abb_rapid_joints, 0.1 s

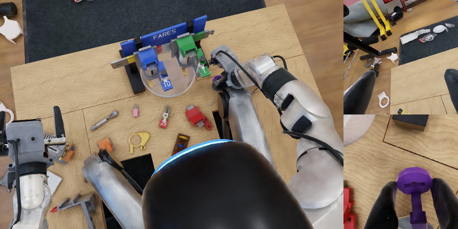R joints -56 -39 38 45 58 48 11, 305 -202 204, 27 18 -95, 20 -97 -13, 35. L joints 7 82 11 -22 -54 8 11, 332 248 435, 96 -10 -26, -20 -89 -40, 83. Camera 118 34 942, 21 -9 -97, -38 -92 0
T_ROB_R: MoveAbsJ [-55.6,-38.7,38.3,44.9,57.6,48.5,11.5], vmax, fine, tool0;
T_ROB_R: g_MoveTo 35.4;
T_ROB_L: MoveAbsJ [6.6,82.1,11.4,-21.7,-54.0,8.4,11.5], vmax, fine, tool0;
T_ROB_L: g_MoveTo 83.3;

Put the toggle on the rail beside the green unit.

T_ROB_R: MoveAbsJ [-54.4,-42.5,34.4,35.0,62.6,54.4,5.7], vmax, fine, tool0;
T_ROB_R: g_MoveTo 0.0;
T_ROB_L: g_MoveTo 84.6;
